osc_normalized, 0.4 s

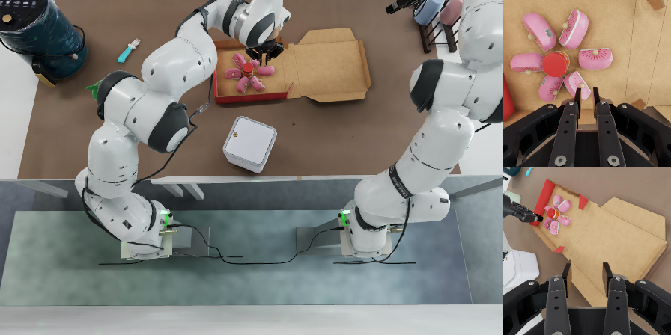R 624 -450 267, -6 71 -70, 51 -58 -63, 39. L 535 -34 117, 0 0 -100, 4 -100 0, 18. Camera -156 16 1131, 27 0 -96, -1 -100 0

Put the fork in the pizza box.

[0.000, 0.000, 0.000, 0.000, 0.000, 0.000, 0.11, 0.066, 0.283, 0.035, -0.003, 0.001, -0.062, 0.48]
